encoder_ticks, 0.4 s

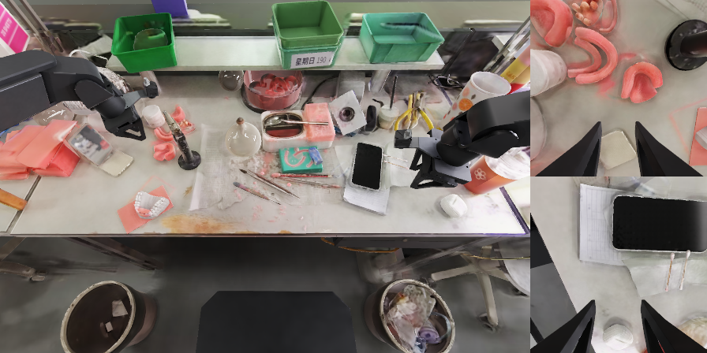R joints -73 61 104 -97 -59 29 49, 477 -293 96, 5 15 -99, 96 -26 1, 44. L joints 63 -47 -80 58 61 -44 -56, 619 357 80, 9 -12 -99, -84 -54 -1, 32. Torso joints 36. Base. Camera 218 25 538, 51 2 -86, 1 -100 -2
1214,2738,3235,941,1372,2383,2608,44,2766,1513,1142,2703,2738,1550,1414,32,36,0,0,2048

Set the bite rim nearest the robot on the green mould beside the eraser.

1214,2738,3235,941,1372,2383,2608,45,2741,1529,1158,2673,2706,1535,1435,32,36,0,0,2048
